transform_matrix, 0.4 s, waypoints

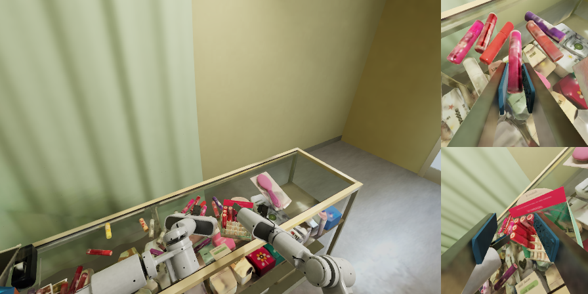R 572 -78 142, 85 41 -33, 12 -76 -64, 45. L 635 72 27, 74 -13 -66, -17 -99 1, 15. Base. Camera 52 0 697, 86 -1 -50, 0 -100 1
right matrix: 0.512 0.123 0.850 0.572 -0.505 -0.758 0.413 -0.078 0.695 -0.641 -0.326 0.142; gripper: 0.045
left matrix: 0.651 -0.166 0.740 0.635 -0.106 -0.986 -0.128 0.072 0.751 0.005 -0.660 0.027; gripper: 0.015
base: 0.000 0.000 0.000

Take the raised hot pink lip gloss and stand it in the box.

right matrix: 0.616 0.032 0.787 0.573 -0.603 -0.624 0.497 -0.047 0.507 -0.781 -0.365 0.155; gripper: 0.044
left matrix: 0.590 -0.484 0.646 0.622 -0.219 -0.866 -0.449 0.067 0.777 0.123 -0.617 0.095; gripper: 0.000
base: 0.000 0.000 -0.003
